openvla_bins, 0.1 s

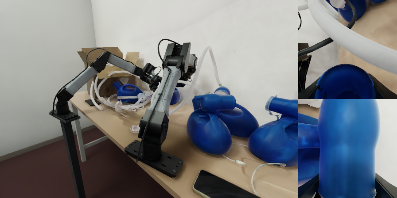R 215 -117 973, -21 33 92, 48 -79 39, 55. L 104 -70 903, 78 50 -36, -60 76 -24, 52. Camera 333, 0 -95 -30

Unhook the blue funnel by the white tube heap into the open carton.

130 131 124 128 133 130 36 128 128 128 128 128 128 29
